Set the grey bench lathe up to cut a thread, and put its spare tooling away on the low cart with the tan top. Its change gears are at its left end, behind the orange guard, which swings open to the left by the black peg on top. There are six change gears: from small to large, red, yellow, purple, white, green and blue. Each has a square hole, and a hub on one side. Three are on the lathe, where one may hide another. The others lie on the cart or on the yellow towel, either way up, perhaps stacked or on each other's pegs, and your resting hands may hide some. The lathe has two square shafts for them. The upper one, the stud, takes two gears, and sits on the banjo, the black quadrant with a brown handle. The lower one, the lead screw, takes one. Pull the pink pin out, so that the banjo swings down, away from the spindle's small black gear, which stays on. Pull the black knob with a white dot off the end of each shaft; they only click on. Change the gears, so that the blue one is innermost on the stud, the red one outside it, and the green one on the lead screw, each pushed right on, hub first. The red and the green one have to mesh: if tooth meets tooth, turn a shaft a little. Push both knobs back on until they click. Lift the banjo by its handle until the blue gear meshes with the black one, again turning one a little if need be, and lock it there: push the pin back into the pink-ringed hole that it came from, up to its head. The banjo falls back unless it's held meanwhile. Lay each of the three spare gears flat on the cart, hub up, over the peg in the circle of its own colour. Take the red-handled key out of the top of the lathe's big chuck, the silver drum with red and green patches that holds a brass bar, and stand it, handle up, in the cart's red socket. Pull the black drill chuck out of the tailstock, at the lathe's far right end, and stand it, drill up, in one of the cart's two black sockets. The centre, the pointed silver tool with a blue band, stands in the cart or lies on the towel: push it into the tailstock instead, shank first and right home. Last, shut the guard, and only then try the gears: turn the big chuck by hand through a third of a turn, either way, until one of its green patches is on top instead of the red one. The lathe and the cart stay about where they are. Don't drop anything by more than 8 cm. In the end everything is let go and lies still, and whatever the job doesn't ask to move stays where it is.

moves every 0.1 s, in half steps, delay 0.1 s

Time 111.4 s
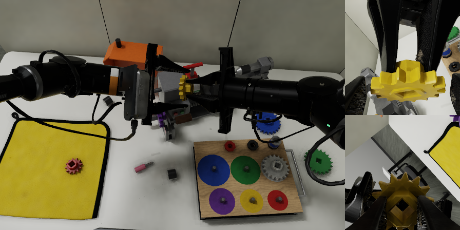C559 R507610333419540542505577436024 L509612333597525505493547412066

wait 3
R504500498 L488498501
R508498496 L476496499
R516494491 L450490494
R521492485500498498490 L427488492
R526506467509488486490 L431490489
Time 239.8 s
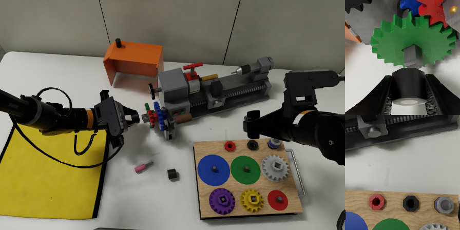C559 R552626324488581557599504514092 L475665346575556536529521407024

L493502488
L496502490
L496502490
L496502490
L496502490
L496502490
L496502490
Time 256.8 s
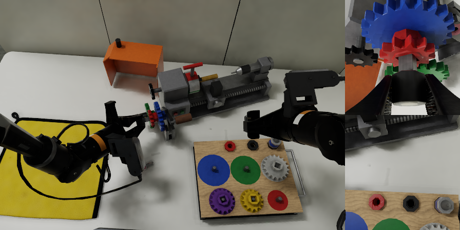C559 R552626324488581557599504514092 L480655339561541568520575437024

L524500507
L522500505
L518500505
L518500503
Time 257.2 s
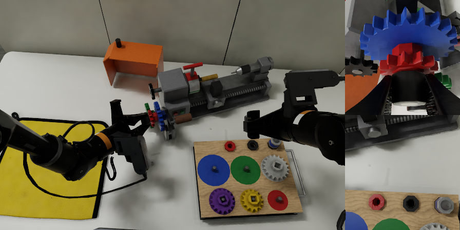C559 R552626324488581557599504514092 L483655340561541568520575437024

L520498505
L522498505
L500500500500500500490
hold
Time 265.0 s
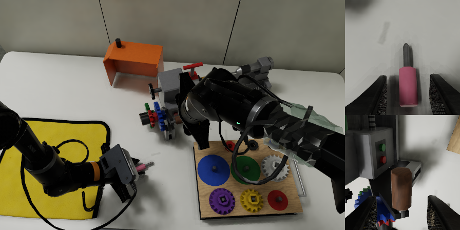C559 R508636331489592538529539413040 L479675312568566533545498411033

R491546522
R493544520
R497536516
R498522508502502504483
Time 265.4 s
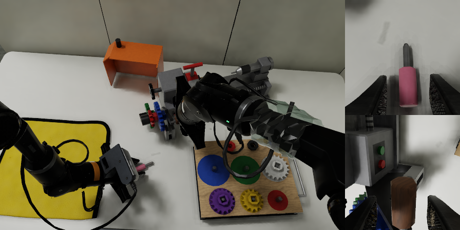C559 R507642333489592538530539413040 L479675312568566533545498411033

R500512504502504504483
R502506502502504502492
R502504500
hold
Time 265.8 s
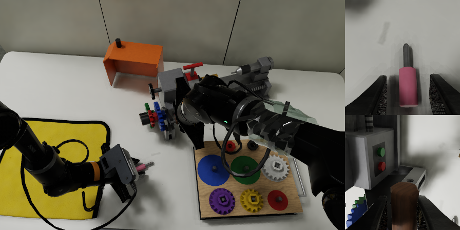C559 R507644334488592538530540413024 L479675312568566533545498411033

hold
R500502502 L500500500500500502468
R500498504 L500500500500500502468
R499492512 L500496500500500500484
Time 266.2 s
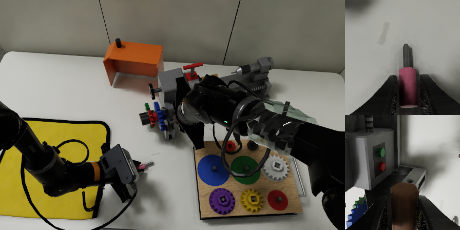C559 R507644334488592538530540413024 L479675312568566533545498411017

R495486518 L500492500500500500488
R493480524 L500468508504502500488
R491476530 L501446514510506500488
R491476530 L502450536528514501490
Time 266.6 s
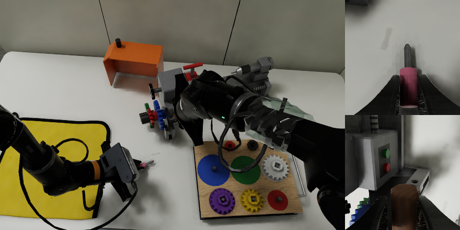C559 R507643336489592538529539413024 L479673313568565534545499411013

R491478530 L503466556544522502490
R493482522 L502476574562524505490
R493488516 L502478582570526505490
R494492510 L508482572562522505490
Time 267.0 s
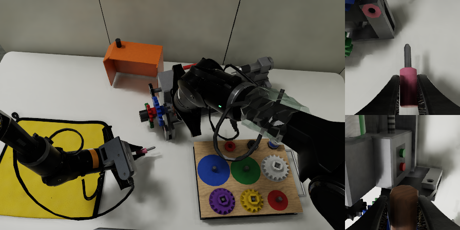C559 R505640340489592539529540413024 L480667321571558540537518409013

R496494506 L515486565552516505490
R498494504 L518490543532508502490
R498496502 L517494523516504501490
R498496502 L510496509
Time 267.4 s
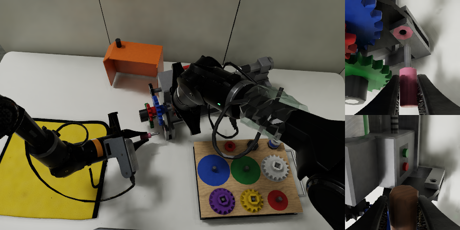C559 R505640341489592539529540413024 L482665332575546547525546415013

R498496502 L506498504
R498496502
R498496502
R498496502
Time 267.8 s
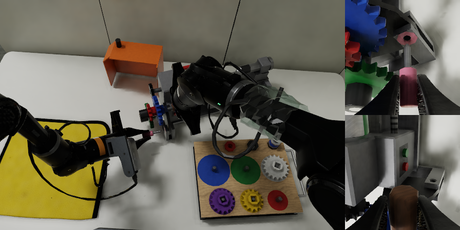C559 R505640341489592539529540413024 L484665333576544548525549416013

R498496502
R498496502
R498496502
hold
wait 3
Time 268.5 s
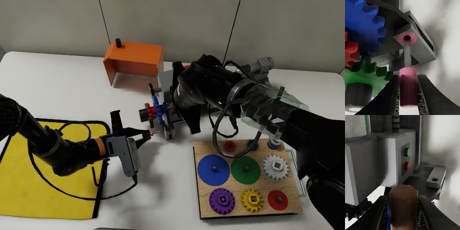C559 R505639342489592539528540413024 L484665333575545548525548416013

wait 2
L502498498
L502498498500498500490
L506498500
L510496500
L510496502
L510496504
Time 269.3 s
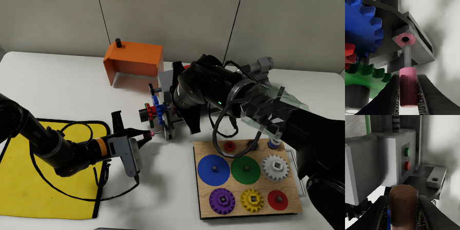C559 R505639342489592539528540413024 L485665333575545549525548416013

L508496504
L508496504
L506496502
L506498502
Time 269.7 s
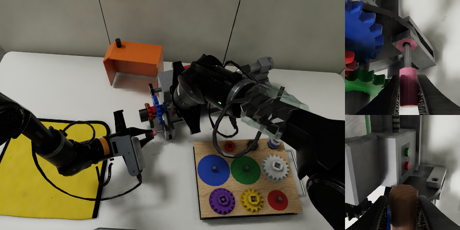C559 R505639342488592539528540413024 L486665333575545549525548416013

L506498502
L506498502
L508498502
L512498503
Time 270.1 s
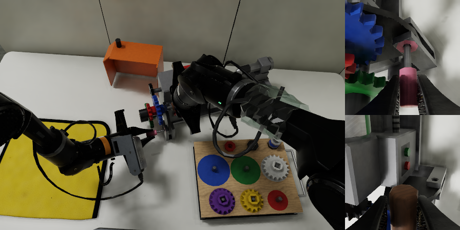C559 R505639342488592539528540413024 L487665334574545549526548416013

L516498503
L520496505502502496490
L518496503
L518492501
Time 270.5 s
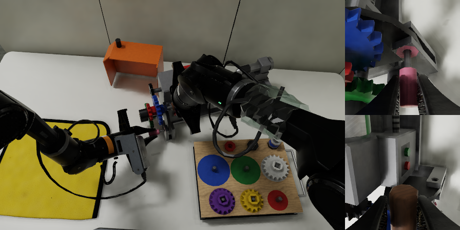C559 R505639342488592539528540413024 L488665334574546549526548416013

L520490501502502496490
L522490501504504494490
L500500500500500500490
hold
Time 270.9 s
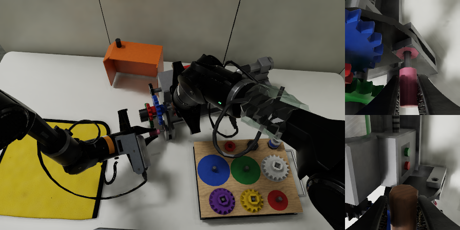C559 R505639342488592539528540413024 L489665334574545549526547416013

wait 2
L498500498
L494498496
L492498496502502500490
L488498495
L488496495
L490498494
L490496494
L492496494
L494496496
L494496496
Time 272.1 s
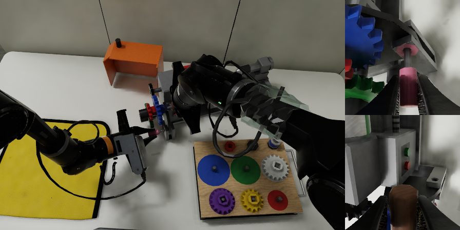C559 R505639342488592539528540413024 L488665334574545549527547416013

L494496496
L496496496
L496496496
L494496496
L494496496
L496496496
L496496496
L496496496
L494496496
L494496496
L496496496
L498496496
L498496496
L498496498
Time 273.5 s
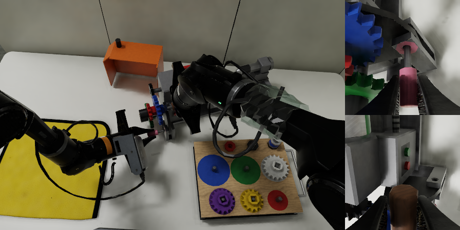C559 R505639342488592539528540413024 L487666334574546549526547416013

L500496500
L500496500
L500496500
L500494500
L500496500
L504496500
L506494500502502498490
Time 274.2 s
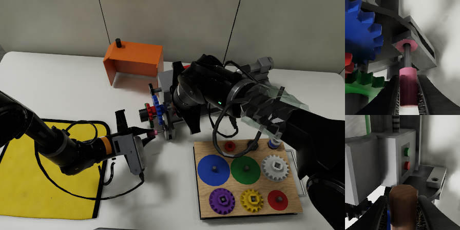C559 R505639342488592539528540413024 L487666334574546549526548416013

L512494501
L518492503502502496490
L520492503502504496490
L522492501502504494490
L524490503502504494490
L526488503502502494490
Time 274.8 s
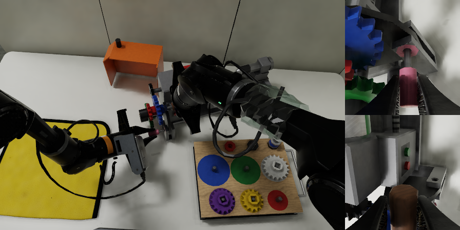C559 R505639342488592539528540413024 L488665334575545549526548416013

L528486501502504494490
L532484502502504492490
L536484502504506492490
L540482502504506492490
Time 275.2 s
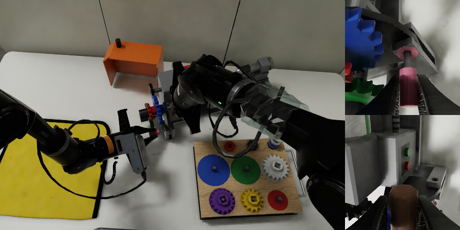C559 R505639342488592539528540413024 L488665334575545548526547416013

L544480504506506492490
L500500500500500500490
hold
L506498500
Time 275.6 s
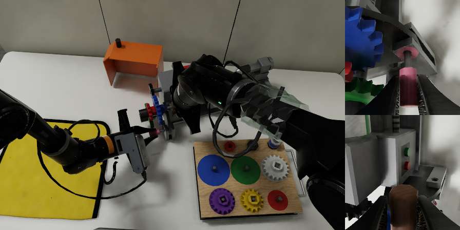C559 R505639342488592539528540413024 L488665334575545548527546415013

L506498500
L500498500
L498496498
L494496496504502500490
L490494494
L492494494
L496492496
L498492498
L502494498
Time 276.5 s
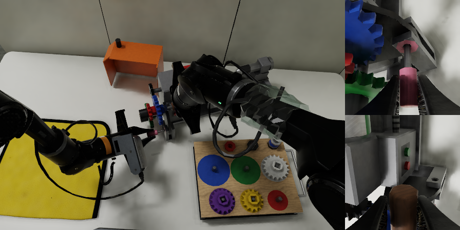C559 R505639342488592539528540413024 L487666334575545549526547416013

L502494498
L502494500
L502494500
L502496500
L502496500
L502494500
L502494500
L502496500
L502496500
L502494500
L502494500
L502496500
L502496500
L502494500
L502494500
L502496500
L502496500
L502494500
L502494500
L502494500
L502496498
L504496500
L506496500
L512494501502502498490
L518494503
L520494503
L524492503502504496490
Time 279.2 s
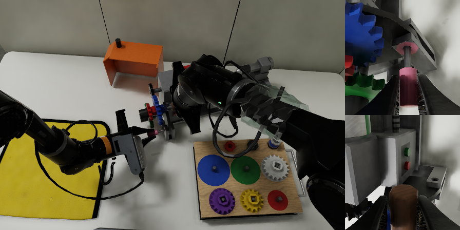C559 R505639342488592539528540413024 L487665334575545548526547416013

L528488501502504494490
L528488501502504492490
L530486503502504492490
L534484502504504492490
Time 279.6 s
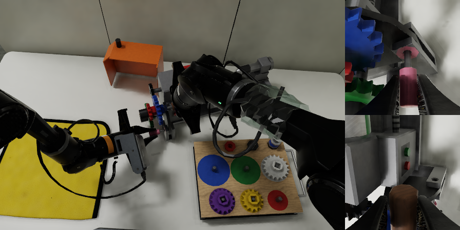C559 R505639342488592539528540413024 L488665334575545548526547416013

L538482502504504492490
L542480504506506492490
L500500500500500500490
hold
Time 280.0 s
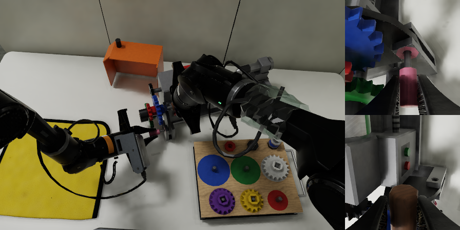C559 R505639342488592539528540413024 L488665334575545548527546415013

L504498500
L504498502
L500498500
L496498498
L494496496504502498490
L490494494
L492494492
L494492496
L494492496
L494492496
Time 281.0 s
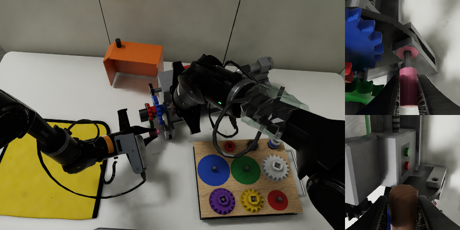C559 R505639342488592539528540413024 L488665334576545548526547416013

L494492496
L496492496
L498494496
L502496500
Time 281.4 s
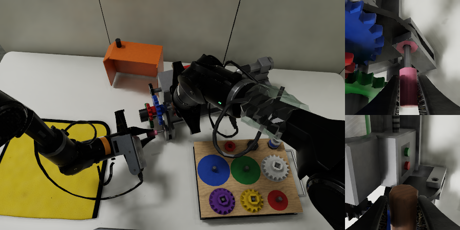C559 R505639342488592539528540413024 L487665334576544548527547416013

L504496500
L504496500
L504496500
L504496500
L504496500
L504496500
L504496500
L502496500
hold
L502498500
hold
L502496500
L502498500
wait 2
L502496500
L502496500
L506498500
L508496502
L514496503
L518496503
L522496505
L524492505
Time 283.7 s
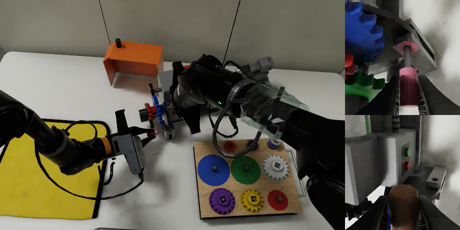C559 R505639342488592539528540413024 L487665334575544548527547416013

L526490503502502496490
L526488503502502494490
L528486503502504494490
L532486502502504494490
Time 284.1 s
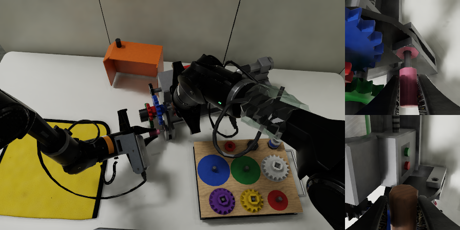C559 R505639342488592539528540413024 L488665334575545548527547416013

L536484502504504492490
L542482504504506492490
L500500500500500500490
hold
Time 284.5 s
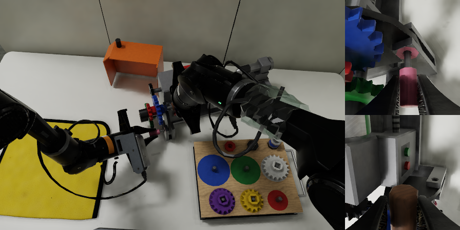C559 R505639342488592539528540413024 L489665334575545548527546415013

L504498500
L504498500
L500498500
L496498498
L494496496502502500490
L490496494
L490496494
L494494494
L496494498
hold
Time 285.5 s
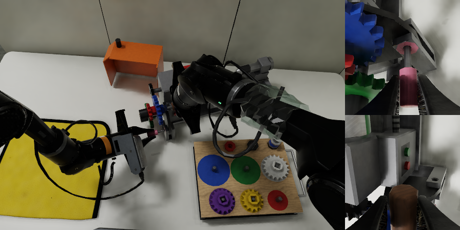C559 R505639342488592539528540413024 L487665334575545548527546415013

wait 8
L504498500502502498490
L508498500
L512496501
L518496503
L520496503
L526494503502502496490
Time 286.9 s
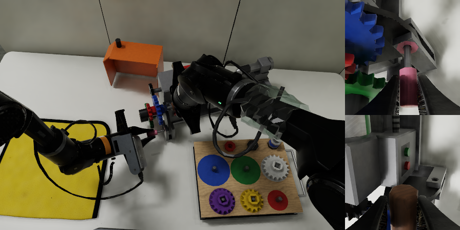C559 R505639342488592539528540413024 L487665334575545548526547416013

L530492503502504494490
L532490502502504494490
L532488502502504494490
L534486502502504494490
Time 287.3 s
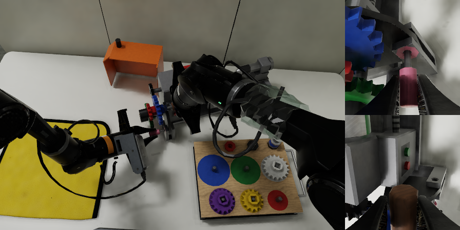C559 R505639342488592539528540413024 L488665334576544548527546415013

L536484502504504492490
L542482502504506492490
L500500500500500500490
hold
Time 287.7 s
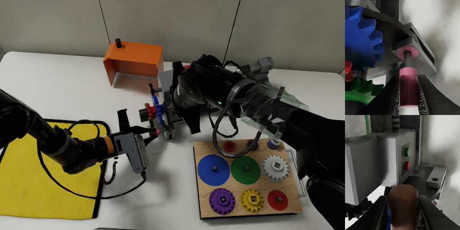C559 R505639342488592539528540413024 L488665334576544548527546415013

L504498500
L504498500
L500498500
L496498498
L494498496
L490496494502502500490
L490496494
L494494498
L500496498
hold
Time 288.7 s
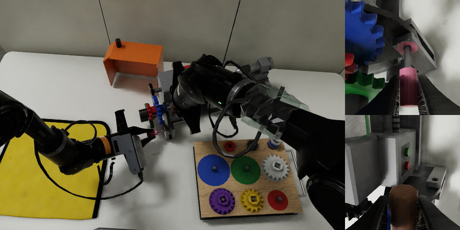C559 R505639342488592539528540413024 L487665334576544548527546415013

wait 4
R500500502
R500500504
R500500508
R500500508
R500502506
R502506504
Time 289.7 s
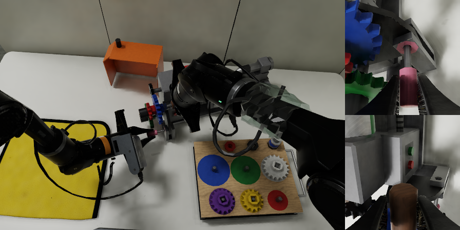C559 R505638342488591539528541413024 L487665334576544548527546415013

R502506504
R502506504
R502506504
R502506502
R502506502
R502504502
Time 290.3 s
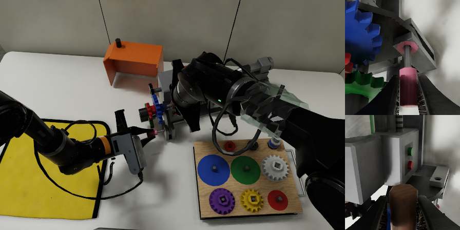C559 R505639343488591539528540413024 L487665334576544548527546415013

R502504502
R502504502
R500504502
R500504502
R500504502
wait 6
L502500500
L504500502
L510498502
L516496503
L516498503
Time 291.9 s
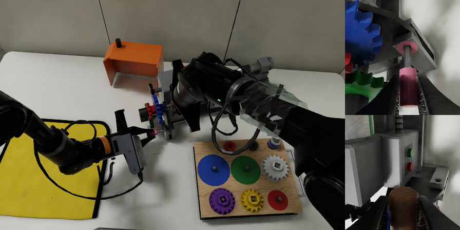C559 R505639343488592539528540413024 L487665334576545548527546415013

L520496503502502498490
L524494503
L524492503502502496490
L528490503502504494490
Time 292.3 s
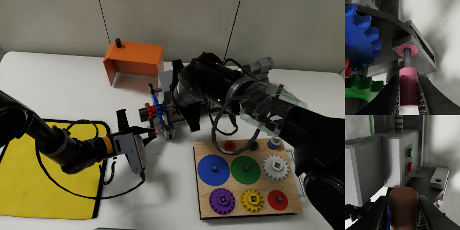C559 R505639343488592539528540413024 L488665334575545548526546415013

L528488503502504492490
L528488503502504492490
L532486502504504492490
L538484504504504492490
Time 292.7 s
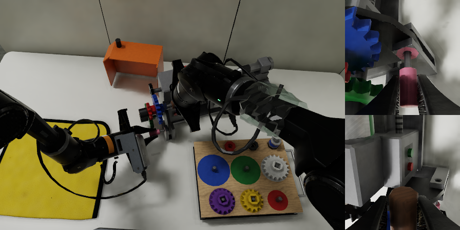C559 R505639343488592539528540413024 L489665334575545548527546415013

L540484504506506492490
L500500500500500500490
hold
L504500500
L504500500
R502500498 L504498500500500502490
R502502496 L504498500498498504490
R502502496 L504496498496494510490
L504494498497490516490
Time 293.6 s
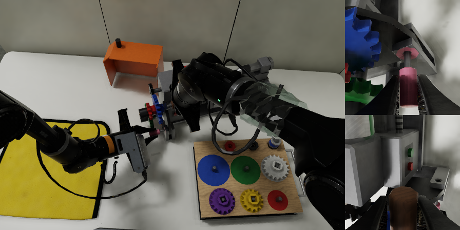C559 R505639343488591539528540413024 L489665334574547548527545415013

R502500496 L504494498497492514490
R502500496 L504496498497494512490
R502500496 L504496500498496506490
R502500496 L504498500
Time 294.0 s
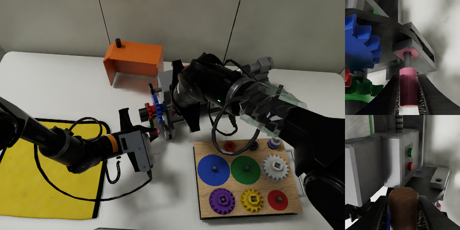C559 R505640343488591539528541413024 L488665334568553550527546415013

R502500496 L504498500
R502500496
R502500496 L504498500
R502498498
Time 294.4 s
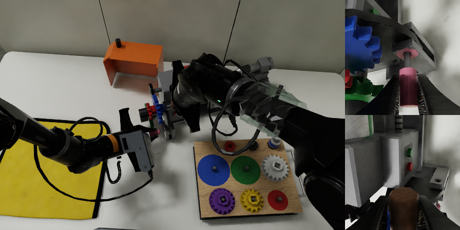C559 R505640343488591539528540413024 L488665334568554550527546415013

hold
hold
hold
hold
